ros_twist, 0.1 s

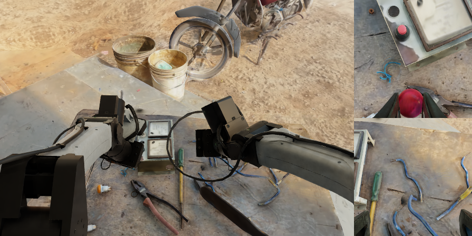R 394 -70 171, 71 0 -70, -1 -100 -1, 86. L 399 168 111, 42 -19 -89, -39 -92 1, 23. Camera -117 72 737, 73 -5 -68, -6 -100 0

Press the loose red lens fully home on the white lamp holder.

right_twist: {linear: {x: -0.004, y: -0.011, z: 0.007}, angular: {x: 0.00, y: 0.00, z: 0.00}}
right_gripper: {position: 0.085}
left_twist: {linear: {x: 0.088, y: -0.014, z: 0.004}, angular: {x: 0.06, y: 0.09, z: -0.47}}
left_gripper: {position: 0.000}
